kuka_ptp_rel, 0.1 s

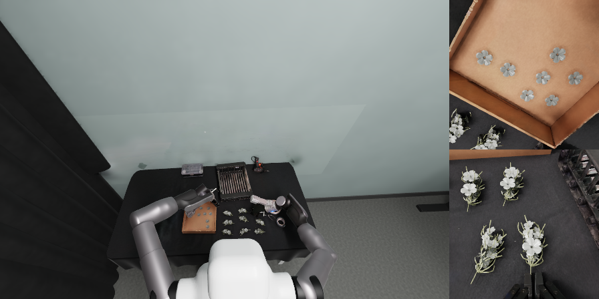R joints 39 39 -52 -65 19 4 58, 469 -139 16, 13 73 -67, 98 -19 -1, 4. L joints -91 28 112 -80 93 -54 7, 505 75 86, 15 -21 -97, 81 59 0, 30. Camera -63 29 1277, 65 -1 -76, -3 -100 -1

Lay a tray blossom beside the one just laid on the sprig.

R: GRIP(0.0)
L: PTP_REL {A1 0.12, A2 0.91, A3 -0.04, A4 -0.30, A5 -0.62, A6 0.19, A7 -0.96}
L: GRIP(29.7)
